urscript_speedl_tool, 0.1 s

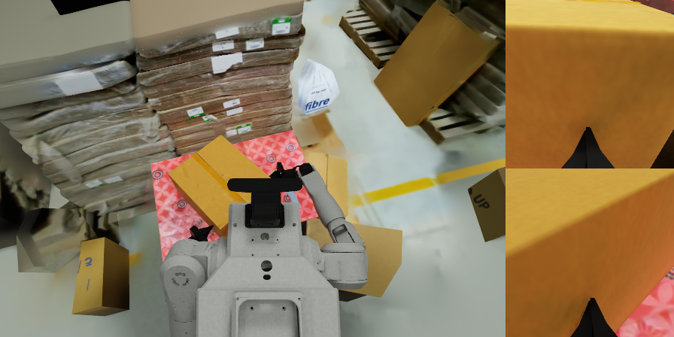R 54 1294 688, -96 28 -6, -4 9 99, 0. L -225 1300 429, 69 17 70, 71 -3 -70, 0. Camera 1452, -2 86 50, 100 2 0

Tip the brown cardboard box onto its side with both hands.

speedl(in_tool([0.141, 0.008, -0.029, -0.03, -0.06, 0.06]), a=5) # right
rq_move(255) # right
speedl(in_tool([0.138, -0.011, -0.008, -0.03, -0.09, -0.04]), a=5) # left
rq_move(255) # left
